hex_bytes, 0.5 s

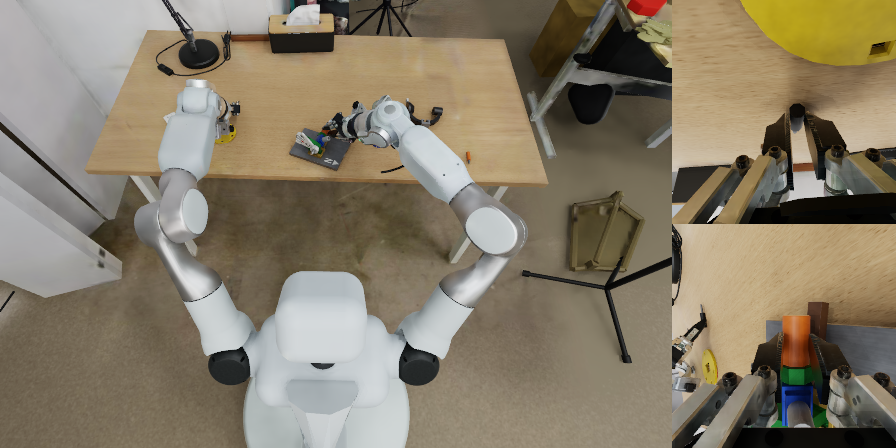R -22 832 777, -55 66 51, 63 73 -26, 20. L -326 867 901, 6 71 70, -100 1 8, 10. Camera 877, 1 88 48, 100 -1 0

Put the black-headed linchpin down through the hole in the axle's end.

800800800800800800EBC5C77034AC860791AD2FFF
